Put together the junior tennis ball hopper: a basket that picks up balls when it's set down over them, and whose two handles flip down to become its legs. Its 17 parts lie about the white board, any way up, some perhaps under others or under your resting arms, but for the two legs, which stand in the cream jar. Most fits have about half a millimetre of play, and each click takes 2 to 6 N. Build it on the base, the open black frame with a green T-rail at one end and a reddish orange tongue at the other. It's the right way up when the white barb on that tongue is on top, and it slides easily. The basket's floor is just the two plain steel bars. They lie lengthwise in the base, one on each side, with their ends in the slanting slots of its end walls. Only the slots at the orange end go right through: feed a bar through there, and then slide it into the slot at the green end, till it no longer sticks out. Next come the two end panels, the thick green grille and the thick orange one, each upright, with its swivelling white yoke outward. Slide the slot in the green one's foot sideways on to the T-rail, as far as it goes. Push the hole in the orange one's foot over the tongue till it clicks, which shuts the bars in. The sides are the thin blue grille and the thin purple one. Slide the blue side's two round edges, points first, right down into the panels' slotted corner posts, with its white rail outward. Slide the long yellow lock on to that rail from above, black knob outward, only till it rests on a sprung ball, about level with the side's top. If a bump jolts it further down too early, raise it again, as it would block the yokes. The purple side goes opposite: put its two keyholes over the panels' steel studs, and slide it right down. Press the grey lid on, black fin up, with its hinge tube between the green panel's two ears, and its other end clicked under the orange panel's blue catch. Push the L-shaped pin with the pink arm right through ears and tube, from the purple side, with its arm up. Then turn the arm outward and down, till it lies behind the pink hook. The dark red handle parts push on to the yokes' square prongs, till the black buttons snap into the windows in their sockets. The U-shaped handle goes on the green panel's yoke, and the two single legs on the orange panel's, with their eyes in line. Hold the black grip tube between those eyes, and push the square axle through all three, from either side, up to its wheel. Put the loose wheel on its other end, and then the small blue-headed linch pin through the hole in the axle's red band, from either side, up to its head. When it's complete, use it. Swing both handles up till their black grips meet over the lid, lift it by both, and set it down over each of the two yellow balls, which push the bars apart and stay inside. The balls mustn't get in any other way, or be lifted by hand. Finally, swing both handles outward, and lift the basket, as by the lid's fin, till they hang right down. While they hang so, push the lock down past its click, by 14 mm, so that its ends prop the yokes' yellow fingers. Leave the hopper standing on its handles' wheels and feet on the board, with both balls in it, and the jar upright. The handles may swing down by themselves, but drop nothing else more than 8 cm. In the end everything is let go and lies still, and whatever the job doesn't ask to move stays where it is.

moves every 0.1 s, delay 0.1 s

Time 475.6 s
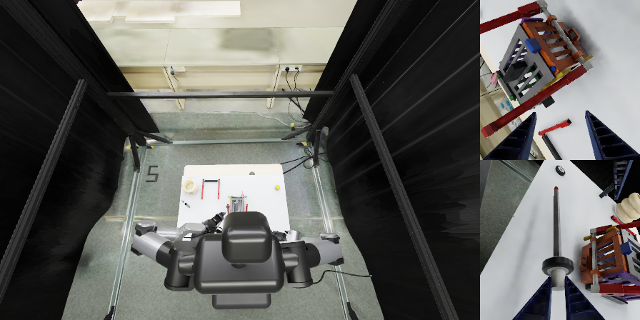C566 R520843273414547517482440578016e611749249 L475829297542580543446560441054e390741261

L473505507503501510490
L468506508504501511490
L467506509504501512495
L467506510504501512500
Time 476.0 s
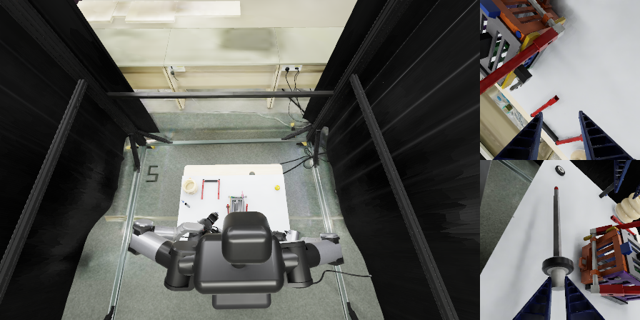C566 R520843273414547517482440578016e611749249 L462832300529584546435553445042e389737262

L465506510504501512500
L465506510504501512500
L466506511504501512500
L464506511504501512500
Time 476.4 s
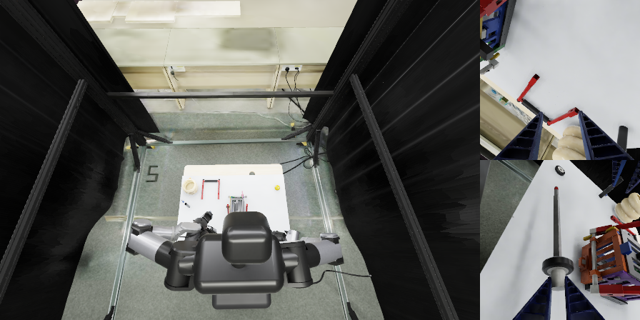C566 R519843273414547517482439578016e611749249 L449834303515585550426544448042e387735262

L465506510504501511500
L466506510504502512500
L464507510504502514500
L469505509503501512500
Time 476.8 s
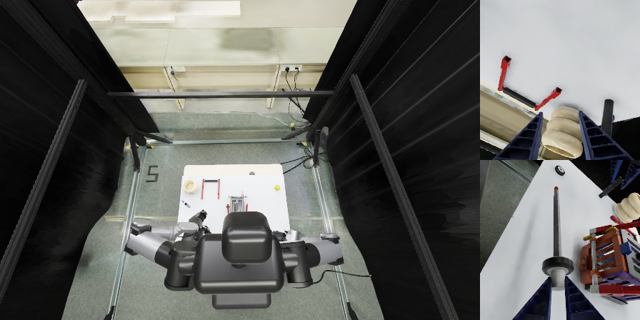C566 R519843273414547517482439578016e611749249 L434837306502584554418532452042e387735261

L471505509504501512500
L469505510505501514500e502508495
L476505505503501510500e501507494
L480504505503501510500
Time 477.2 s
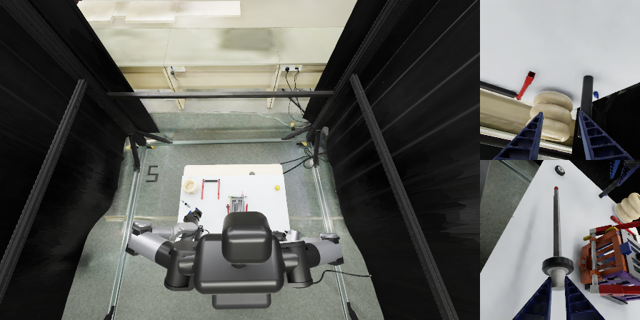C566 R519843273414547517482439578016e611749249 L422839309488580558413519455042e388737261

L480503506504501512500
L482504504503501511500
L486505504503501509500
L489504505503501507500
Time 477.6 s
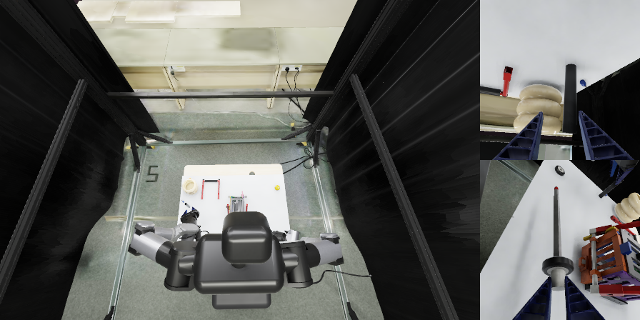C566 R519843273414547517482439578016e611749249 L415840311478576561410509457042e389740260

L491504503502501506500
L492503503501500505500
L495503501500500503500
L496503502
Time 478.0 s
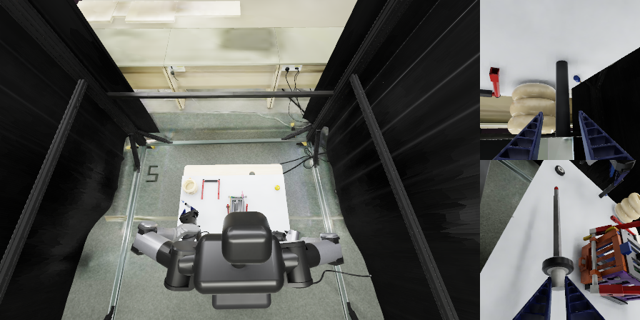C566 R519843273414547517482439578016e611749249 L412842313472572564409502458042e391743261

L497503503
L498504504501500501500
L498503505
L499502504
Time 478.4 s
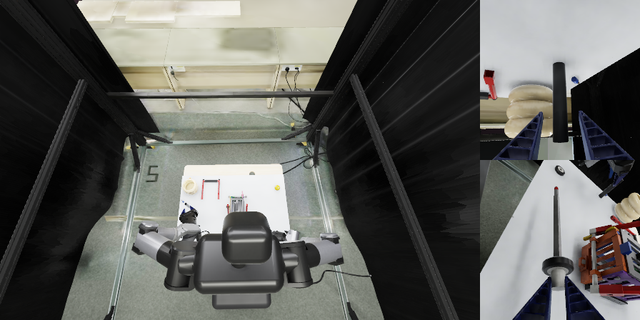C566 R519843273414547517482439578016e611749249 L411843314471571564409500458042e392744261

L499501502
hold
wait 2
L500501503
L499503504
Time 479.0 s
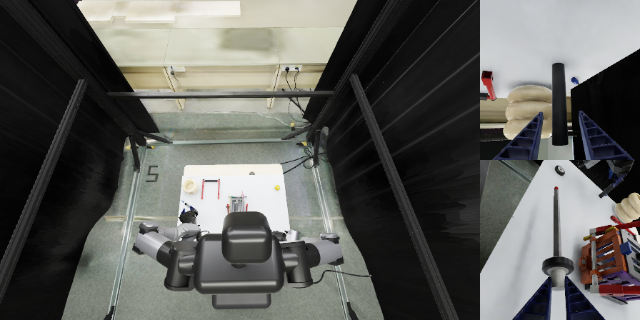C566 R519843273414547517482439578016e611749249 L410844314470571564409500458042e392744261

L500502504
L499502504
L499503504
L499504504
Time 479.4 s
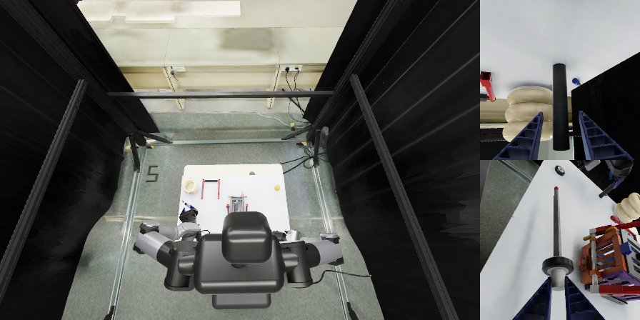C566 R519843273414547517482439578016e611749249 L410845316471571564409500458042e393745262

L500503503
L499502503
L499503504
L499504504
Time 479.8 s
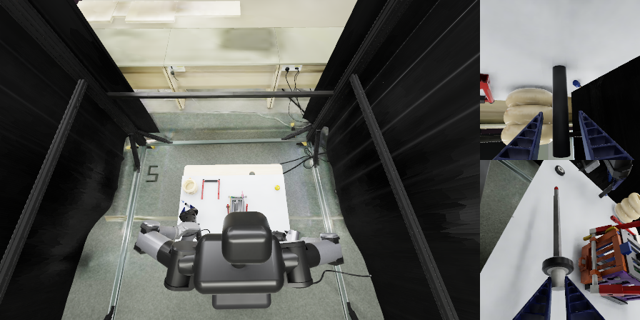C566 R519843273414547517482439578016e611749249 L409846317471571564409500458042e393745262

L499502503
L499502503
L499503504
L498504504
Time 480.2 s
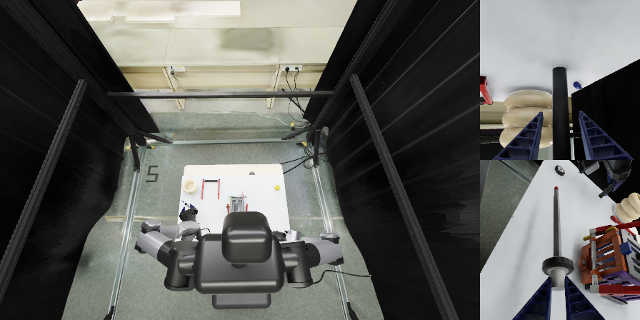C566 R519843273414547517482439578016e611749249 L409847318471571564409500458042e394746262

L499502503
L499502503
L499503504
L498504504
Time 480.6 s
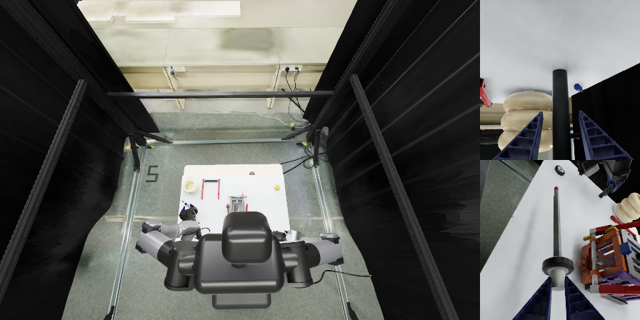C566 R519843273414547517482439578016e611749249 L408849319471571564409500458042e395747263

L499502503
L499502503
L499503504
L499503504
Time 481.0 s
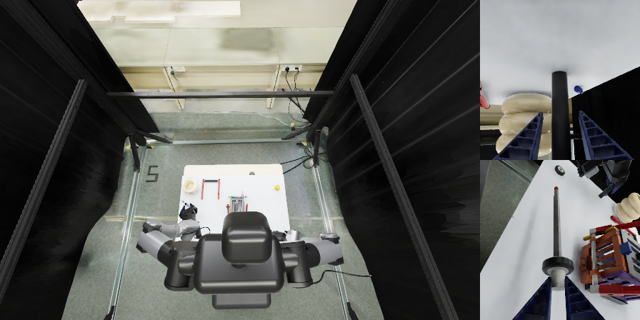C566 R519843273414547517482439578016e611749249 L408850320471571564409500458042e395747263

L499503503
L499503503
L499502502
hold
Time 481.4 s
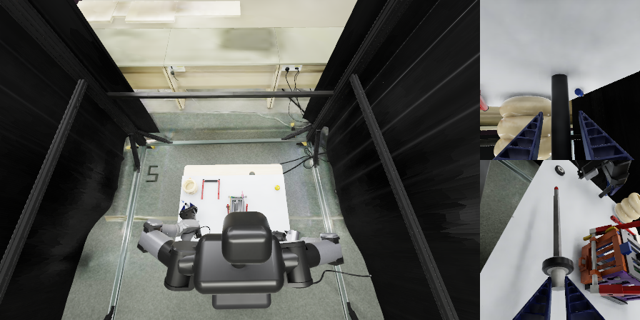C566 R519843273414547517482439578016e611749249 L407851321470571564409500458042e396748263

hold
hold
hold
L501500501500500500460
L500500500500500500460
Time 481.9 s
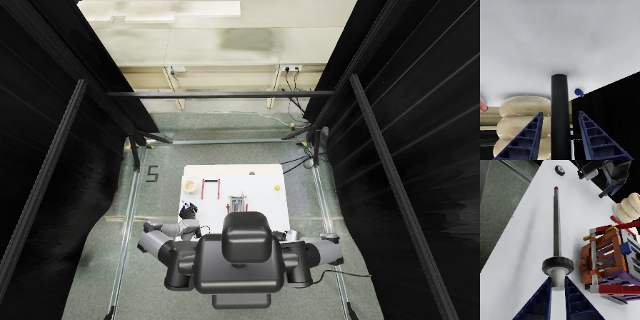C566 R519843273414547517482439578016e611749249 L407851321470571564409500458034e396748263

L500499500500500500474
L500499500500500500483
L500500500500500500483
L499500500500500501483
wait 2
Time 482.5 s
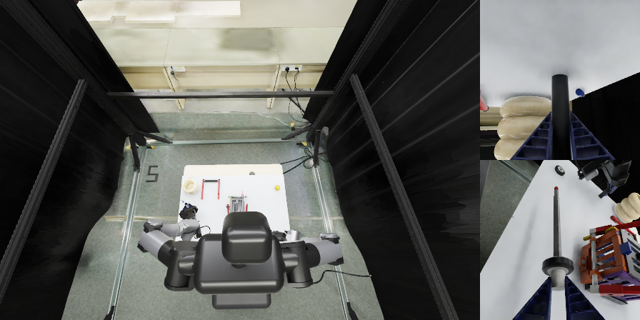C566 R519843273414547517482439578016e611748249 L408851322470571564409500458019e396748263

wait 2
R509495501 L499494500
R517491503 L500489500
R526488505500501500490 L500483500
R529484507501501501490 L500480500
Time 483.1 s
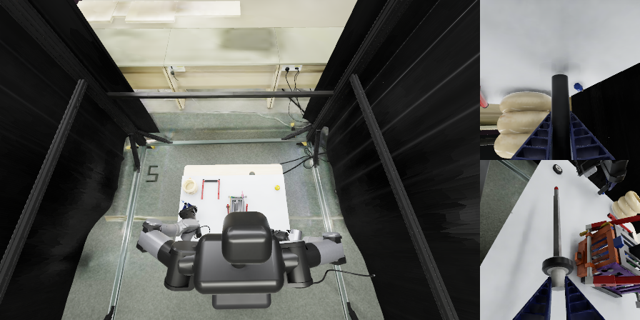C566 R524840274413547518483439578016e613745250 L407848321470571564409499458019e395746264

R529486507 L500480501
R528486510500501501490 L502476499500500497490
R528485512500502501490 L503471498499500495490
R529487513501502500490 L503471499499499494490
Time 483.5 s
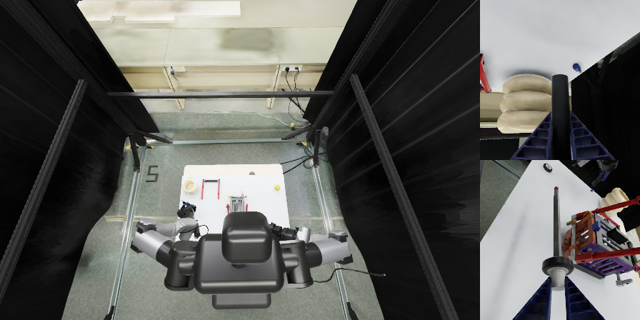C566 R536833279413545520486439578016e617737251 L407839321471572564409501458019e390739263

R528487514 L509475499499499491490
R529487516500502501490 L513479498499499488490
R528487516 L514481498499499487490
R527488516501502500490 L515482498498499487490
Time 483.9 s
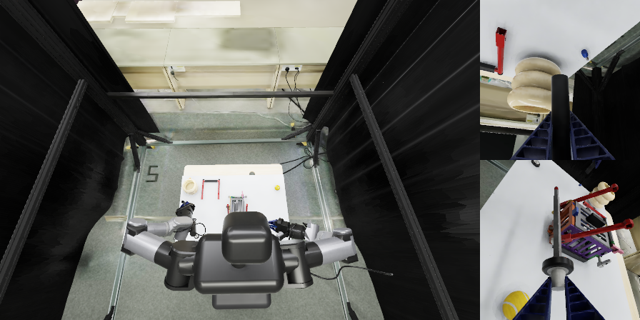C566 R547827286413543523489438578016e620731253 L410830320480576562411513456019e385729261

R527487519 L517483498498499487490
R526488520501502501490e501489510 L518484498499499487490
R525488521 L519486498498499487490
R525489521500502500490 L521486497498499487490
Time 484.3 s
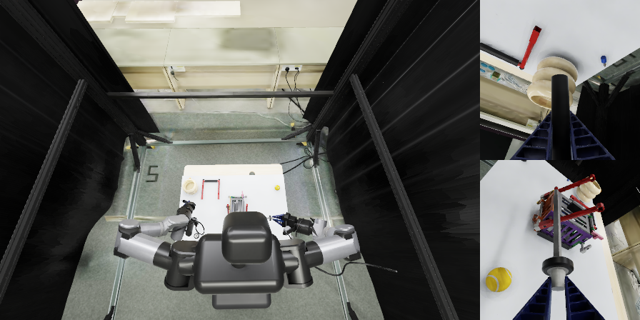C566 R556822294413541526493437577016e621727256 L417823320494579560416529454019e382720259

R525489523501503500490 L521485498499499488490
R520491526501503501490 L524485497498498487490
R517492531501503501490 L528484497498498485490
R512493527 L524487498499499488490
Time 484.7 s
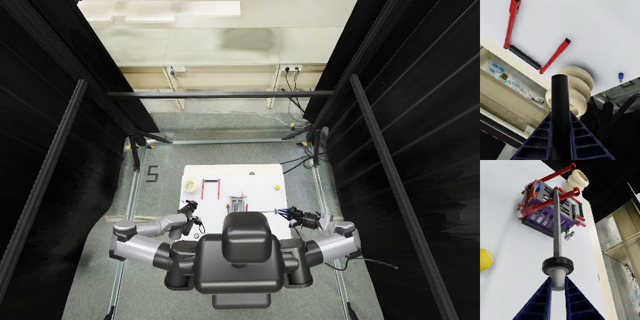C566 R565817305413540529497437577016e620725259 L426818319508581559425543450019e380715257

R503497518 L525488497499499488490
R494499513501501500490 L531487496498499485490
R492500509 L525489497498500488490
R494500504 L525490496498499489490
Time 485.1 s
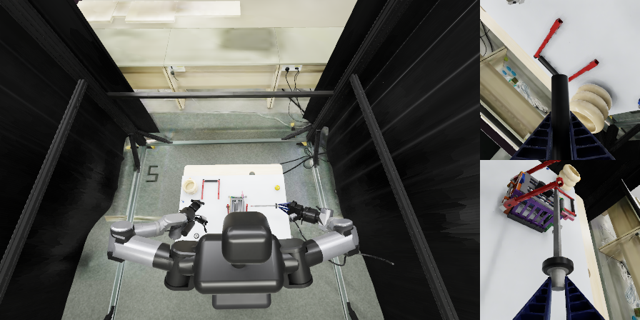C566 R565816312413539531498436577016e619726261 L438813318522579558435556448019e380713257

R494500501 L531489495498498486490
R495499500 L529491495498499488490
R498499501 L528492496498499489490
L534492496498499486490
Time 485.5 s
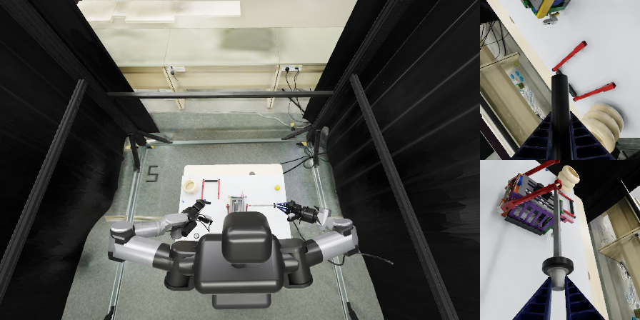C566 R563816313413539531499436577016e619726262 L449809318534575557447565446019e380714257

L530493496499500488490
L528495495498499488490
L533494495498498485490
L528495496499499488490
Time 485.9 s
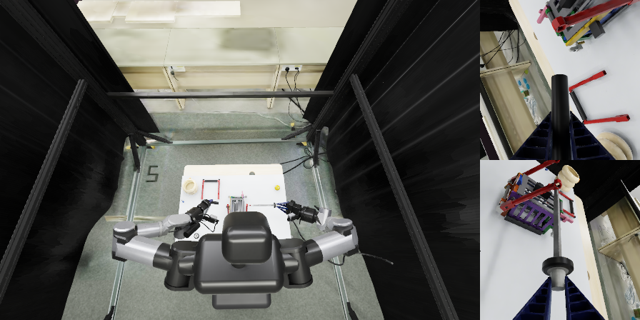C566 R563816313413539531499436577016e619726262 L460806317545569557460572444019e380718257

L527497496498499489490
L533497497498498486490
L528498497498499488490
L526501496498499488490
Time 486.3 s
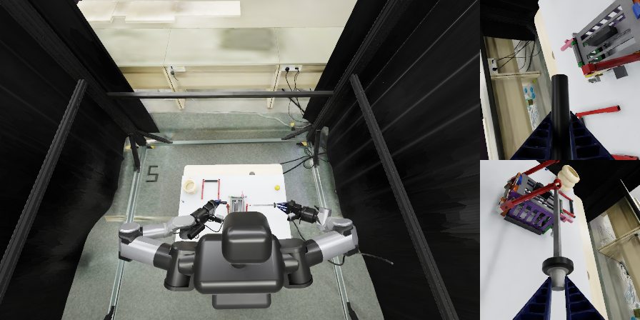C566 R563816313413539531499436577016e619726262 L473804316556560557476578442019e382726256

L532501497498498486490
L526502496498499489490
L525504498499499492490
L529506498499499492490
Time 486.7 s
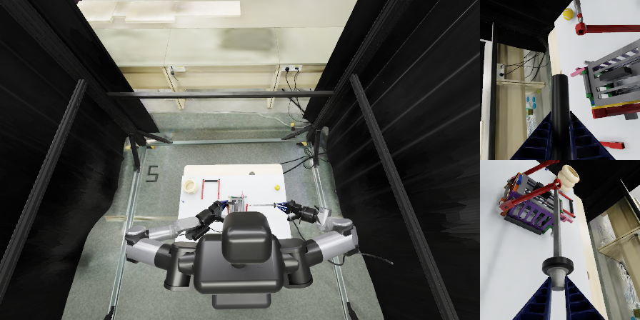C566 R563816313413539531499436577016e619726262 L486804316566549557492580440019e386738254

L530506497499499492490
L520505498499499495490
L515506498
L513508499
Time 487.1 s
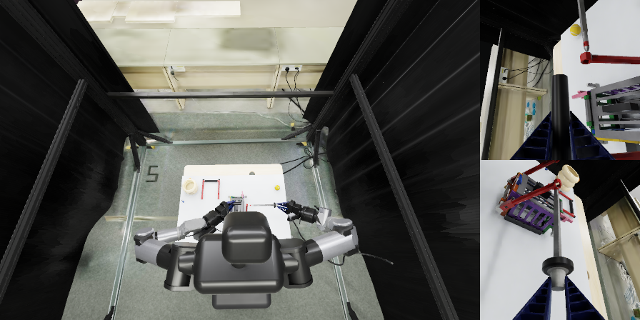C566 R563816313413539531499436577016e619726262 L497806315569544557500579439019e392748253

L512507499e510513497
L509506500e508511496
L507505499
L506504499499500499490
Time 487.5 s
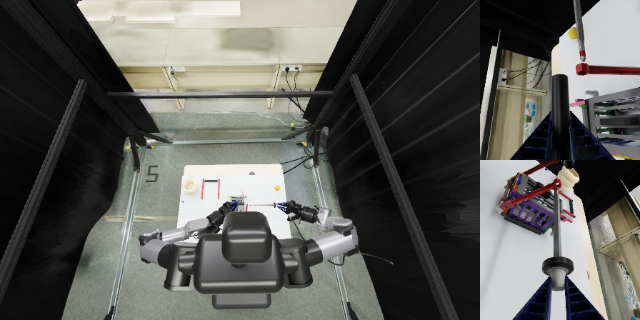C566 R563816313413539531499436577016e619726262 L502809315569544557500579439019e396753253

L505504499
L504503499
L502503498
L501505499
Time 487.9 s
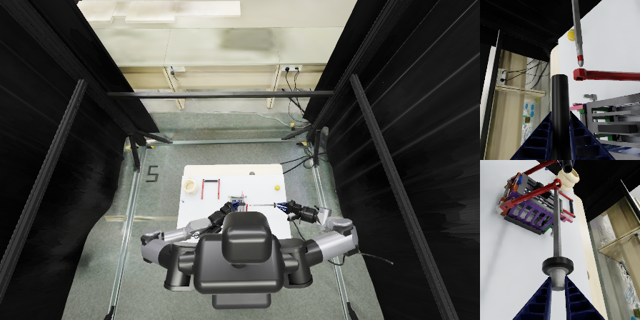C566 R563816313413539531499436577016e619726262 L503810315570544557501579439019e398755253

L501506499
L500504499
hold
hold
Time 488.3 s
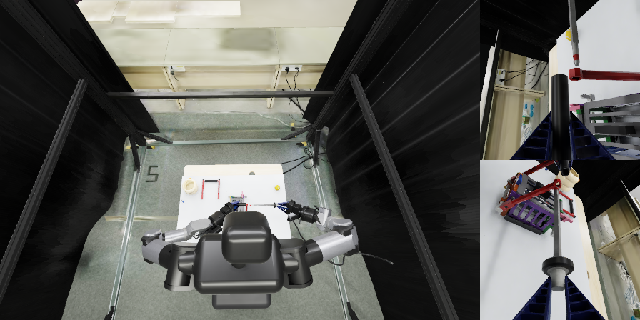C566 R563816313413539531499436577016e619726262 L503812315570544557501579439019e398756252

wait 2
R498500502499499501490 L501504500
R497500504 L501508500
R496501501 L500510500
R498502498 L499508500
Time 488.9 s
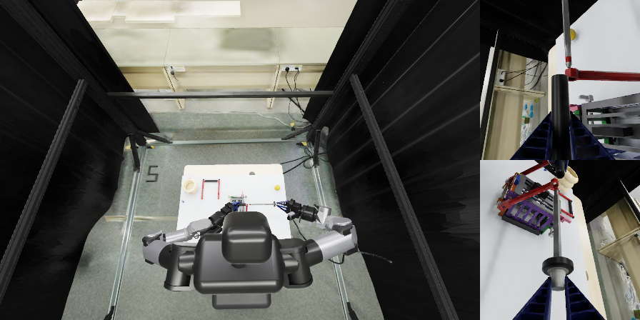C566 R563816315413539531499436577016e619726262 L504814315570543557501579439019e399757251

R498501498 L499506500
R498501498 L500504500
R498501497 L500504500
R499501497 L500505500
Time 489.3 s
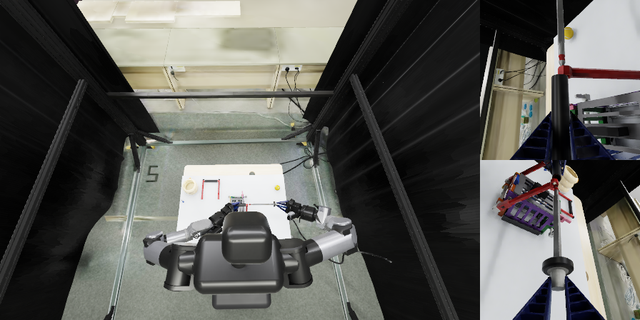C566 R562816315413539531499436577016e619726263 L504816315570543557501579439019e400758250

R499501497 L500506500
R499501497 L500505500
R499501497 L499503500
R499501497
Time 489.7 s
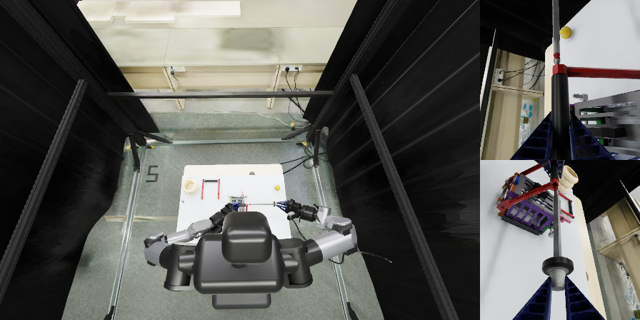C566 R562816315413538531499436577016e619726263 L504818315570543557501579439019e401759249

R499501498
hold
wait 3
L500500500499500500490
hold
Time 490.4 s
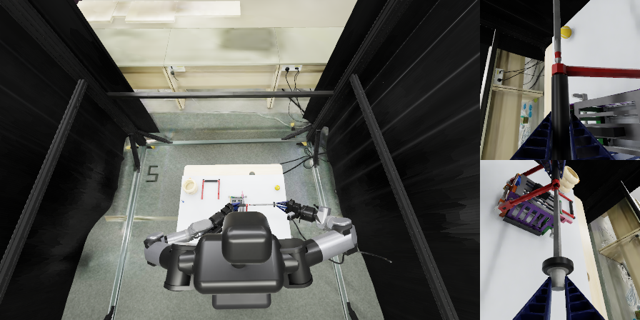C566 R562816314413539530499436577016e619726263 L504818315570544557501579438019e401759249

hold
hold
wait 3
L500499501
hold
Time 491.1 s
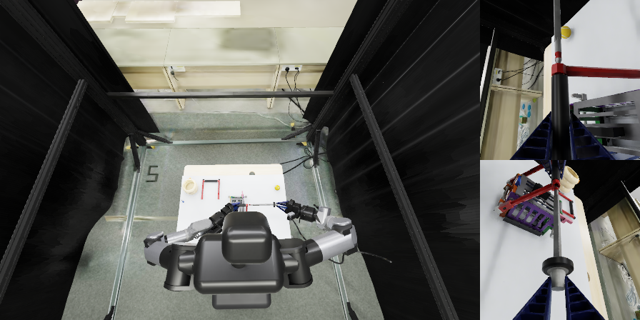C566 R562816314413539530499436577016e619726263 L504818315570544557501578438019e401759250

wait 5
L500500499
hold
hold
hold
hold
L499501499
L499501500
hold
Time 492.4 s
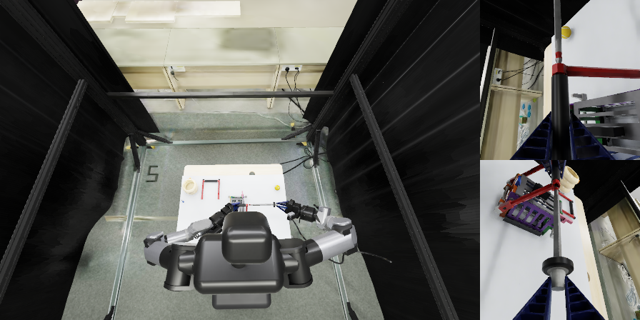C566 R562816314413539530499436577016e619726263 L504818315570544557501578438019e401759250

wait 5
R499500500499499500490
hold
R499499502
hold
